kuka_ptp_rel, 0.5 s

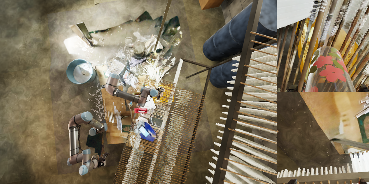R joints 44 -127 110 -95 -70 -42, 375 -411 425, 50 -2 -87, 1 100 -2, 88. L joints 96 -79 79 -113 -82 -17, 644 587 383, 38 19 -91, -43 90 1, 88. Camera 410 420 1510, -3 6 -100, 91 42 0

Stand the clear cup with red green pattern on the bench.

L: PTP_REL {A1 -0.05, A2 -0.05, A3 -0.10, A4 0.13, A5 0.10, A6 -0.21}
L: GRIP(47.6)
